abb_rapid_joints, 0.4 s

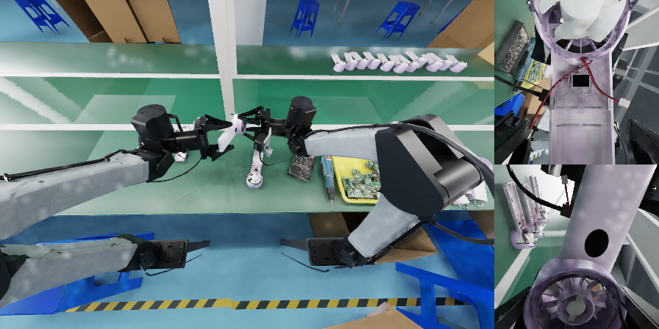R joints 24 114 62 47 -58 -93, 388 17 186, 14 99 -4, 3 4 100, 64. L joints -18 88 41 36 59 -102, 317 58 212, 23 -97 -10, 37 -1 93, 74. Camera 51 12 545, 46 -2 -89, -1 -100 2
T_ROB_R: MoveAbsJ [23.7,114.3,61.7,47.5,-58.2,-92.9], vmax, fine, tool0;
T_ROB_R: g_MoveTo 64.3;
T_ROB_L: MoveAbsJ [-18.0,87.5,40.6,36.1,58.7,-101.8], vmax, fine, tool0;
T_ROB_L: g_MoveTo 74.1;

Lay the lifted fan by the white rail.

T_ROB_R: g_MoveTo 59.8;
T_ROB_L: MoveAbsJ [-18.0,87.8,40.9,36.8,58.7,-102.0], vmax, fine, tool0;
T_ROB_L: g_MoveTo 58.9;
